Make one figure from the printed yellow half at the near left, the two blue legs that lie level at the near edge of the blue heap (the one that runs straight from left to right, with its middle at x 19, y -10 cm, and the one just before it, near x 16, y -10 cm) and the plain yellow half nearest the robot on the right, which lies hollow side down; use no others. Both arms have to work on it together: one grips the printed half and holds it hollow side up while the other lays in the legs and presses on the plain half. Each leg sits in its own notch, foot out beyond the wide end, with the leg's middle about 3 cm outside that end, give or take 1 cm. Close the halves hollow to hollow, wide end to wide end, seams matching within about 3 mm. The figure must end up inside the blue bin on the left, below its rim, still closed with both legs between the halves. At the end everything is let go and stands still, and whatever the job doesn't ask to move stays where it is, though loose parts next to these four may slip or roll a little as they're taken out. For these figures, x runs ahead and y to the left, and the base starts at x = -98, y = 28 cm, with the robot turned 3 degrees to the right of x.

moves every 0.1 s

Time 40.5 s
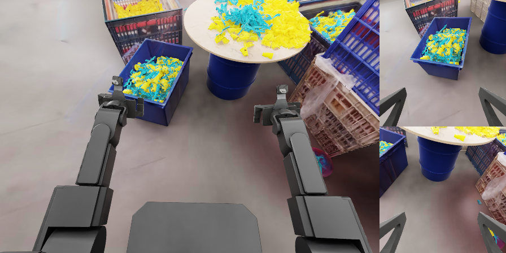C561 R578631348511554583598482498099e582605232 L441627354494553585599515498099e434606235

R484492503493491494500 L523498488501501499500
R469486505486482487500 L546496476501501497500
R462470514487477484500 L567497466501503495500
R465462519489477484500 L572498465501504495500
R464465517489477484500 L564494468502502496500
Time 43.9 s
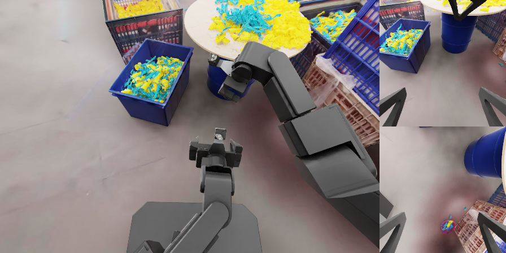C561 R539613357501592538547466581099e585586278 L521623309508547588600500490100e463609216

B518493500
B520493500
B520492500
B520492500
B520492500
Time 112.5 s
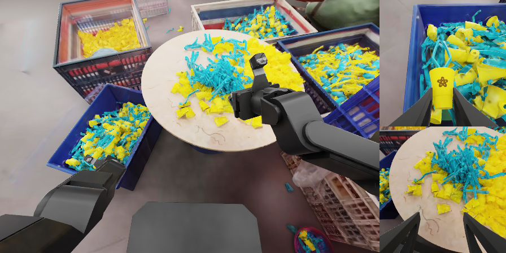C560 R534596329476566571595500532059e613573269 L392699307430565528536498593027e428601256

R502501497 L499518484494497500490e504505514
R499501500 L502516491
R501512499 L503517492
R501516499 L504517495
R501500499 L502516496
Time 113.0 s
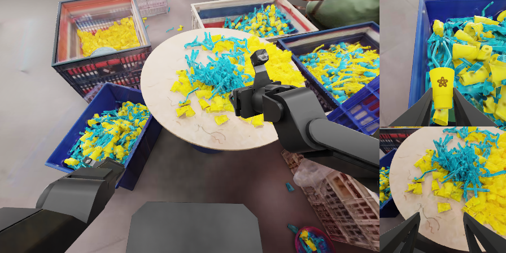C560 R536592329476567570595500532059e616570271 L394699305429566525534501594027e431598260

R502500499 L502515496
R499500501 L502515497
R501513498 L501514499
R501516498e500516496 L502514499
R502501498e501510503 L500513499e501515497
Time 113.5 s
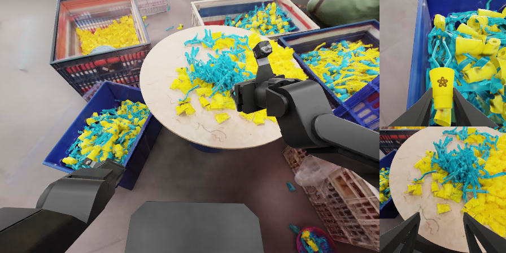C560 R537588331476566571595500532059e616569274 L395700307429566525534502594027e431599262

R501501498 L500513500e501515497
R499502500 L500513500
R500510500 L500513500
R500515498 L501514499
R500512499 L501511499
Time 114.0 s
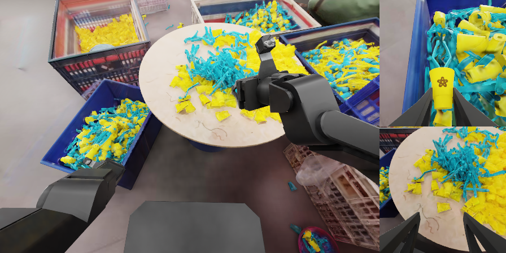C561 R538586329476566571595500532059e617568273 L395700304429566525534502594027e432600259

R500509498 L501507501
R500506498 L501504501
R500504498 L501502499
R500503498
R500502498
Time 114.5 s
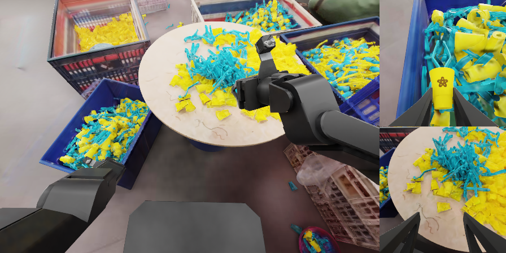C560 R530583328477566571595500531059e609566272 L387697306429565526535501594027e424597259

R500502498
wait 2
L500501500500500500530
L500501500500500500530
L500502497499500500526
L500501499500500500507
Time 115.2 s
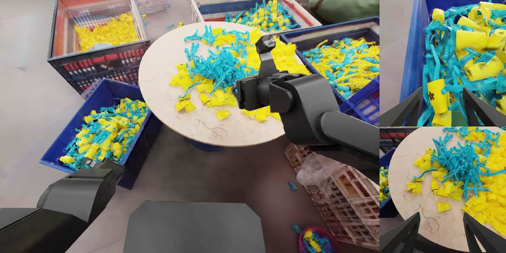C560 R530583328476566571595500531059e609566272 L388698305429566526535501594055e424597259

hold
hold
hold
L502489500
L505478497
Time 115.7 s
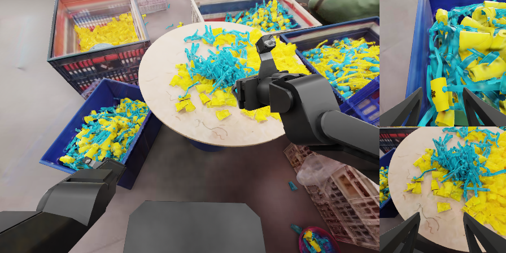C560 R530583328476566571595500531059e609566272 L388696304429566522533504594055e424599255

L510457502505502500500
L513442499504502501500
L515426506506502501500
L511439511507503501500
L507458510506503501500
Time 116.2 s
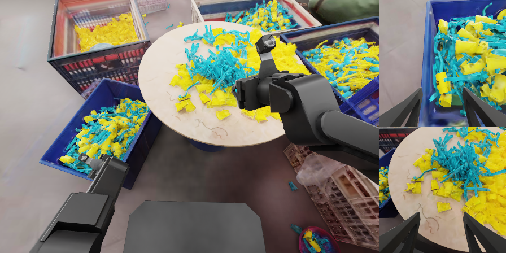C560 R530583328476566571595500531059e609566272 L395679302430567523533503594055e424604234

L498480507505503501500
L492494503
L492495501
L493496501
L493496501
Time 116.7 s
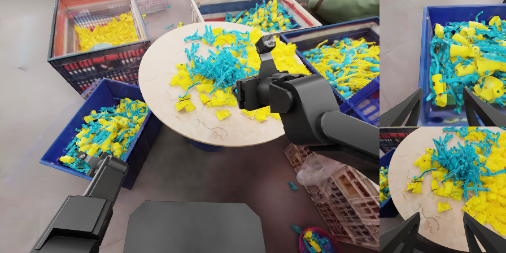C560 R530583328476566571595500531059e609566271 L394676303430566526534500594055e423604232

L494498499
L497500499
L500501498
L500501498
hold
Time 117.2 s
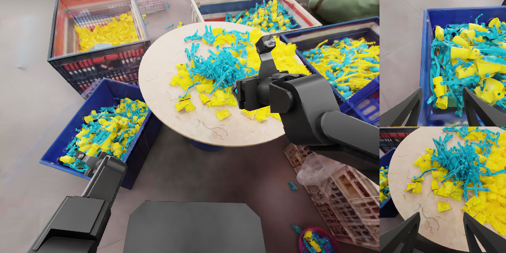C560 R530583328476566571595500531059e609566271 L393676303429566526535501594055e422603231

hold
hold
hold
hold
hold
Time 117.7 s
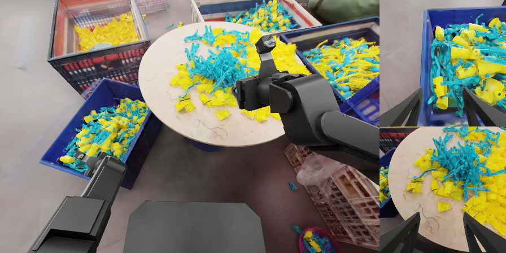C560 R530583328476566571595500531059e609566271 L393675303429566526535501594055e422603231

hold
hold
hold
hold
hold
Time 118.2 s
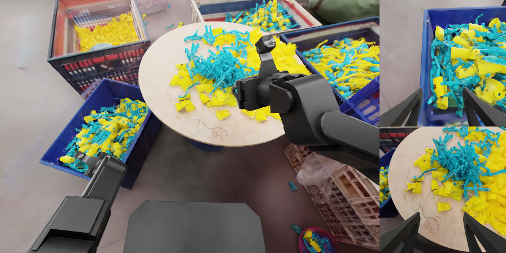C560 R530583328476566571595500531059e609566271 L393675303429566526535501594055e422603231

hold
hold
hold
hold
hold
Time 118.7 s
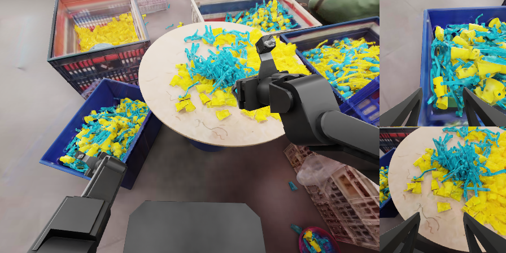C560 R530583328476566571595500531059e609566271 L393675303429566526535501594055e422603231

done
